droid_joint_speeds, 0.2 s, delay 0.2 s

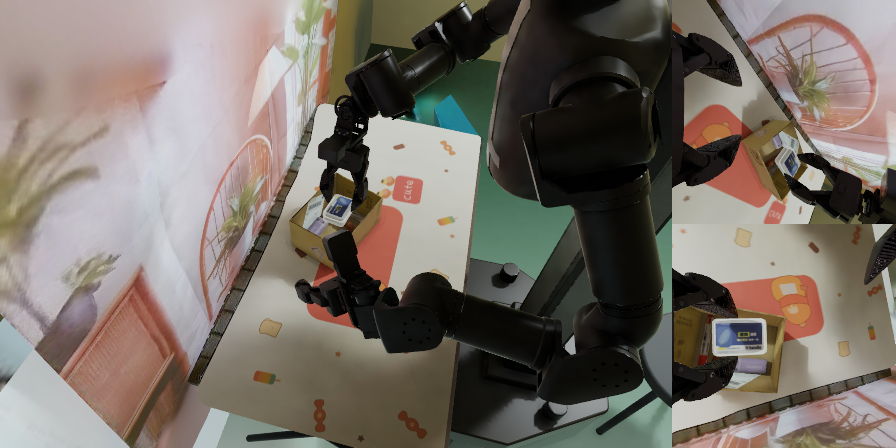R joints -36 -26 64 -105 7 72 51, 377 -25 144, 5 30 -95, 98 -20 -1, 57. L joints 26 23 7 -121 -5 29 -47, 366 208 191, 55 -56 -62, -73 -68 -2, 72. Camera 184 748 1093, 16 -59 -79, -97 -25 0

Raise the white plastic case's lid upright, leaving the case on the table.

[0.27, -0.24, -0.04, -0.44, 0.00, -0.04, -0.09, 0.54, 0.05, 0.15, -0.25, 0.00, -0.12, -0.17, -0.12, 0.22]
